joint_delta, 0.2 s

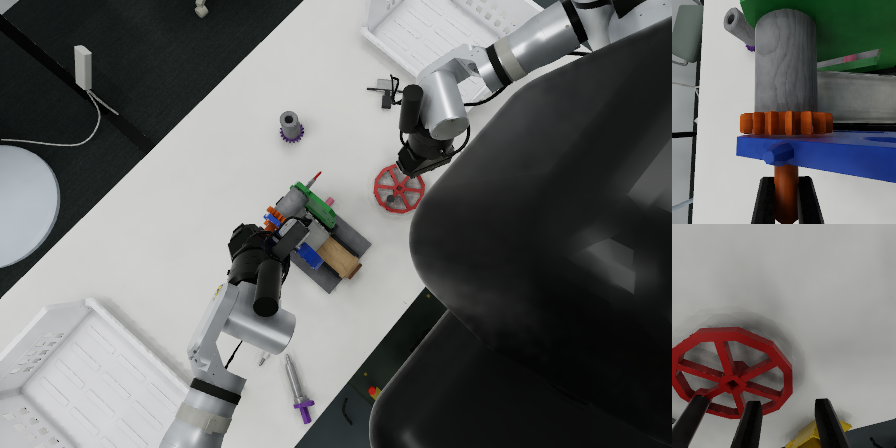R joints -52 -68 77 -99 -70 52 -14, 216 -269 65, -16 8 -98, -43 -90 0, 42. L joints -48 56 -63 -111 22 42 103, 364 91 153, 47 -41 -78, -86 -2 -51, 16. Camera 170 86 932, 13 -14 -98, -75 -66 0

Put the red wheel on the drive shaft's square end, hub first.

R509521506528509487495487 L500500500500500500500484
